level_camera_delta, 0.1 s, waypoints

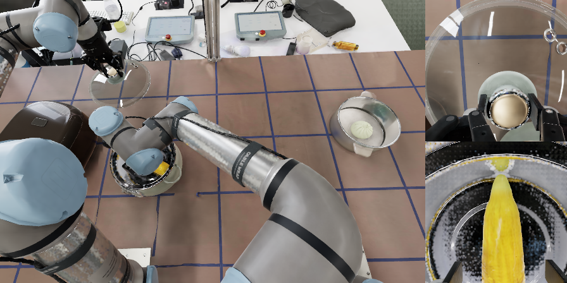R -275 715 240, 0 100 -1, 47 1 88, 88. L -389 562 530, 0 100 0, 100 0 3, 47. Camera 803, -3 91 40, 100 4 0

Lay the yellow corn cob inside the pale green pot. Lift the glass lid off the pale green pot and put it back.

R499489501500500500499 L500500500500500500459
